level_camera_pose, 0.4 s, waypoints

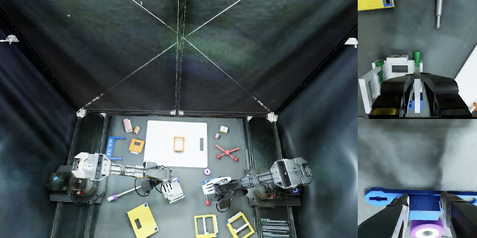R 213 1236 196, -6 97 25, -96 2 -29, 26. L -39 1188 181, -6 100 -2, -38 -1 93, 9. Camera 1254, 2 91 42, 100 -3 0
R553809299494597525404502471026 L490797295494600498462499593009

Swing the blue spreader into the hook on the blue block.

R552808299493597525404501471000 L489797296494600498461499592000
